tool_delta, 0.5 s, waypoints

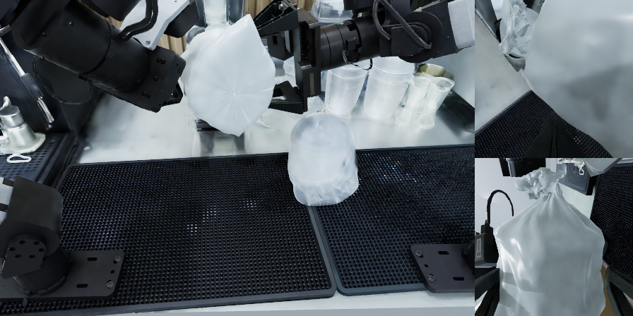R 16 187 404, -96 19 -19, 18 98 3, 96. L -84 210 376, 37 70 61, 83 4 -55, 0. Camera 427, 0 65 76, 100 0 0

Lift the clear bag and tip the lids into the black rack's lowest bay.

R484515497496521455499 L511506509494517521500
